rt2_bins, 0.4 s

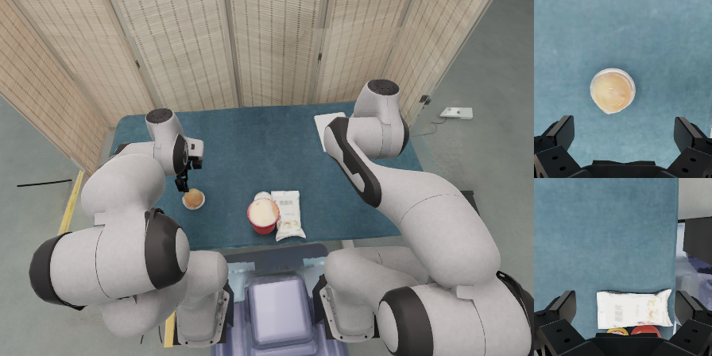R 332 -243 324, 1 1 -100, -100 0 -1, 85. L 366 299 208, 0 2 -100, -100 -3 0, 85. Camera -181 20 1123, 51 0 -86, -3 -100 -1

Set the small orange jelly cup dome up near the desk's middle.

0 128 128 128 128 128 128 0 138 139 83 128 128 128 0
